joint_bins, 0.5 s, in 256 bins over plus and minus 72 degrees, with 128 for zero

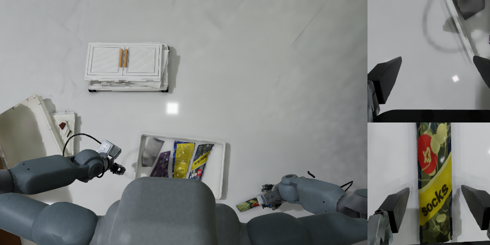R joints -20 21 -82 90 -12 -6 -24, 174 -386 17, -4 9 -100, 92 39 0, 65. L joints 4 -16 83 -117 -87 30 -29, 272 275 152, 18 -9 -98, -47 -88 -1, 83. Camera 36 -27 1518, 30 2 -95, 5 -100 0

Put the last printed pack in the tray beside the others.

128 128 128 128 128 128 128 66 128 128 128 128 128 128 128 211
